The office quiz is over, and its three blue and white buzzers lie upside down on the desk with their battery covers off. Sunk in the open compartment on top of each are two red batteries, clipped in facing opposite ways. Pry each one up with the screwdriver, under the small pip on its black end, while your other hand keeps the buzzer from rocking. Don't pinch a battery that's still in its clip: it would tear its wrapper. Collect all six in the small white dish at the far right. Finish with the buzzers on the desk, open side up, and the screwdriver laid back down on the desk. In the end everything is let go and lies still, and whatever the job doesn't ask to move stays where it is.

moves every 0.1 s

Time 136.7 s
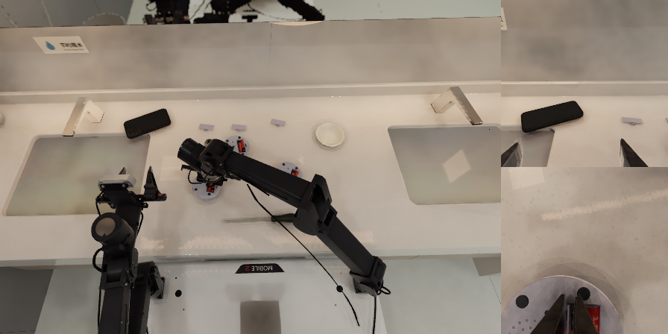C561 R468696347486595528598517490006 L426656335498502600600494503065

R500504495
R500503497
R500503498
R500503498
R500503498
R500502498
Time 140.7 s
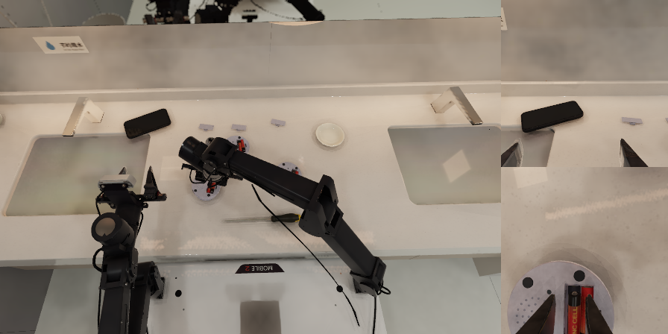C561 R469691345484595528598520490019 L426656335498502600600494503065

R495517504
R496515499
R497513498
R498511497
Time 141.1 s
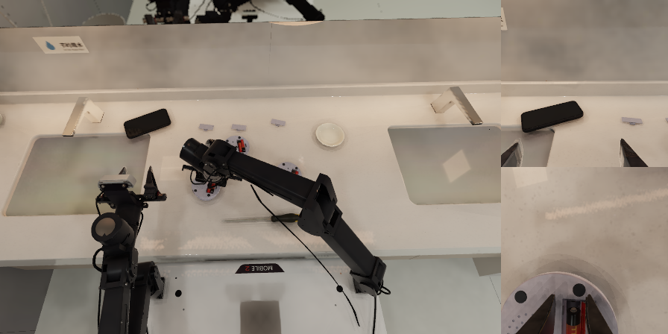C561 R468694346483595528598520491019 L426656335498502600600494503065

R498507498
R498506497
R498504497499499500487
R498505497499499500487
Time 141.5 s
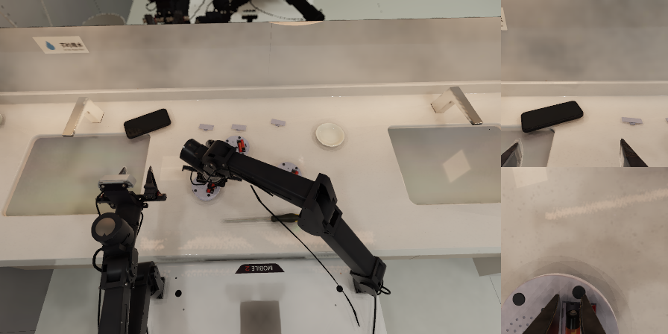C561 R468695346483595528598520491009 L426656335498502600600494503065

R498505497499499500494
R499503498
R499503498
R499503498
R499502498
R499502498
R499502498
R500501498
hold
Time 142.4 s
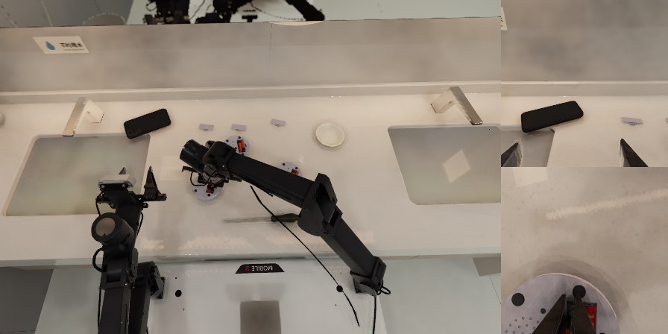C561 R468696346483595528598520491005 L426656335498502600600494503065

hold
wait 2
R500500500499500500507
R501500500500500500507
R501500501500500499505
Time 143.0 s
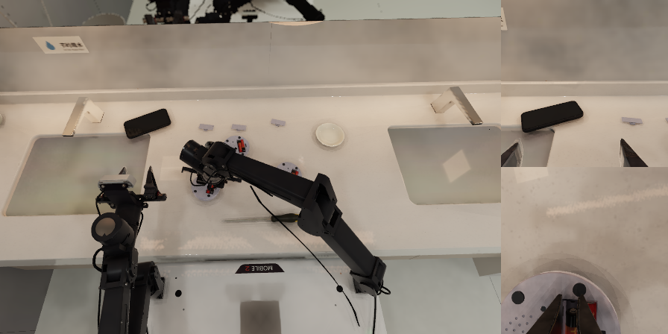C561 R467696345482595526598520491010 L426656335498502600600494503065

hold
R501500502
hold
R501498501
R501495501
